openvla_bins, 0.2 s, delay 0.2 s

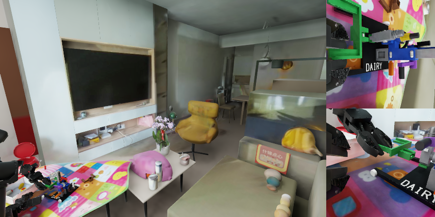R -1012 689 1161, -31 24 92, 22 96 -17, 19. L -996 671 1296, 82 56 -8, -26 25 -93, 18. Camera 1021, 0 -97 -24

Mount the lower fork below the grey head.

128 128 128 128 128 128 60 130 132 128 126 128 125 0
